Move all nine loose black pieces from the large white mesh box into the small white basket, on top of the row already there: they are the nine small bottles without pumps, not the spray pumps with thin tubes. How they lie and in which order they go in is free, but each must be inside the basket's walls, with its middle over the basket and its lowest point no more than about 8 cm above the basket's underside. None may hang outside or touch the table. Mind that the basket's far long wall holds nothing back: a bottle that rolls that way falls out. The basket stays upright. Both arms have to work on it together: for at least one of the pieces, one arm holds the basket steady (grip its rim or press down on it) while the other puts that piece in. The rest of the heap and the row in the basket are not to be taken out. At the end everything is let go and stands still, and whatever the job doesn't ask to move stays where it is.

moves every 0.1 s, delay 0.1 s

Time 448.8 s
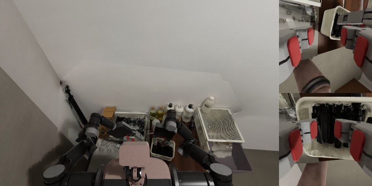C547 R533780367488599494596510474042e579719347 L490751363556583501583444498064e399715349

hold
L500500500500500500505
hold
hold
hold
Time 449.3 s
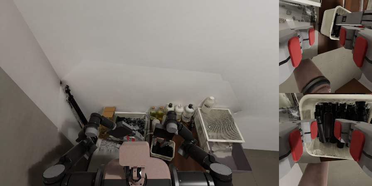C547 R532780367487599495596511475041e579720346 L490751363556583501583444498063e399715349

hold
hold
hold
hold
hold
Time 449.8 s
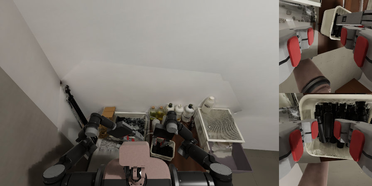C547 R532780367487599495596511475040e579720346 L490751363556583501583444498066e399715349

hold
hold
hold
R500500500500500500505
hold
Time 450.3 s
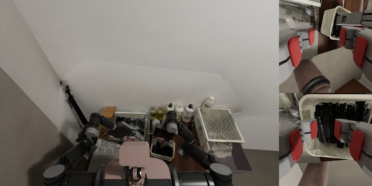C547 R532780367487599495596511475043e579720346 L490751363556583501583444498062e399715349

hold
hold
hold
hold
hold
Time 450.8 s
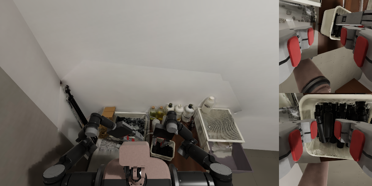C547 R532780367487599495596511475042e579720346 L490751363556583501583444498066e399715349

hold
hold
hold
hold
hold
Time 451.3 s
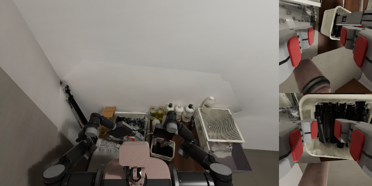C547 R532780367487599495596511475043e579720346 L490751363556583501583444498063e399715349

hold
hold
hold
hold
hold
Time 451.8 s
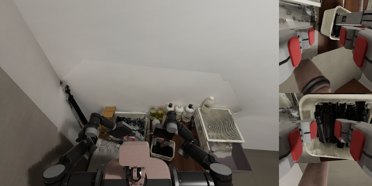C547 R532780367487599495596511475044e579720346 L490751363556583501583444498064e399715349

hold
hold
hold
hold
hold
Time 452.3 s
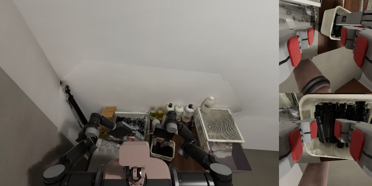C547 R532780367487599495596511475042e579720346 L490751363556583501583444498064e399715349

hold
hold
hold
hold
hold
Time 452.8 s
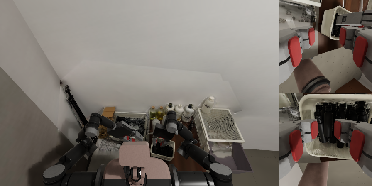C547 R532780367487599495596511475042e579720346 L490751363556583501583444498063e399715349

hold
hold
hold
hold
hold
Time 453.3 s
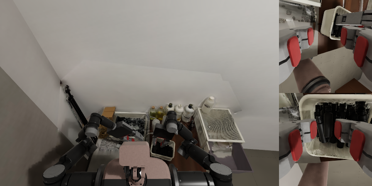C547 R532780367487599495596511475044e579720346 L490751363556583501583444498066e399715349

hold
hold
hold
hold
hold
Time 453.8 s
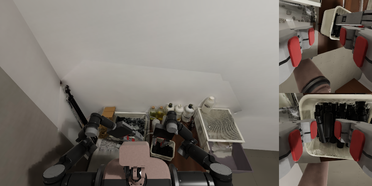C547 R532780367487599495596511475042e579720346 L490751363556583501583444498062e399715349

hold
hold
hold
hold
hold
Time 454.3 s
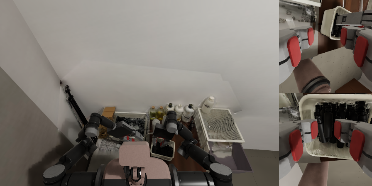C547 R532780367487599495596511475042e579720346 L490751363556583501583444498066e399715349

hold
hold
hold
hold
hold
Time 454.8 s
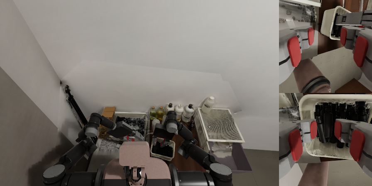C547 R532780367487599495596511475044e579720346 L490751363556583501583444498063e399715349

hold
hold
hold
hold
hold
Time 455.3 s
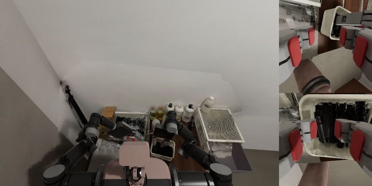C547 R532780367487599495596511475044e579720346 L490751363556583501583444498062e399715349

hold
hold
hold
hold
hold
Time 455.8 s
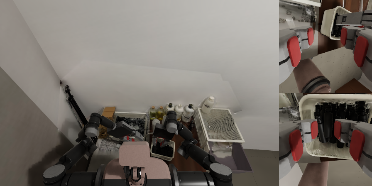C547 R532780367487599495596511475042e579720346 L490751363556583501583444498064e399715349

hold
hold
hold
R500503500501501495487
R501507499502502491485
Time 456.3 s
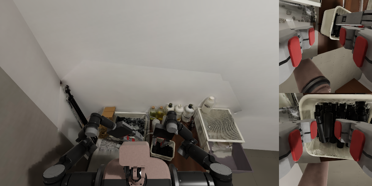C547 R532781366489599495596510474037e579720346 L490751363556583501583444498063e399715349

R500510499502501494485
R500511499501500498490
R500510498
R500508499500500500495
R500504500
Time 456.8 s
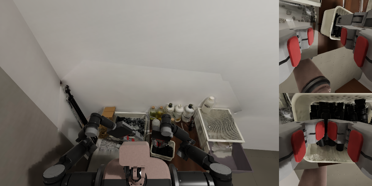C547 R532785366496600497596503473013e576721346 L490751363556583501583444498066e399715349

hold
hold
hold
hold
hold
